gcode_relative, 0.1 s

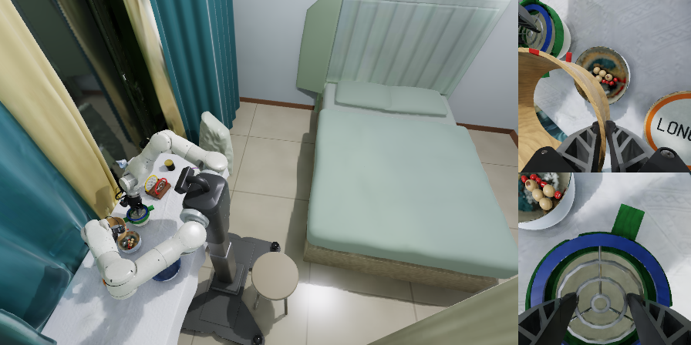R 491 -65 92, 13 24 -96, 88 -47 0, 47. L 456 175 216, 19 -24 -95, -58 75 -31, 3. Camera -374 658 1519, 10 -62 -78, -99 -16 0

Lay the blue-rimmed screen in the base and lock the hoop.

T1 G91 G1 X0.2 Y0.6 Z-0.8 A-0.4 B0.3 C0.1 S1.4
T2 G91 G1 X0.0 Y0.0 Z0.0 A0.0 B0.0 C0.0 S0.0
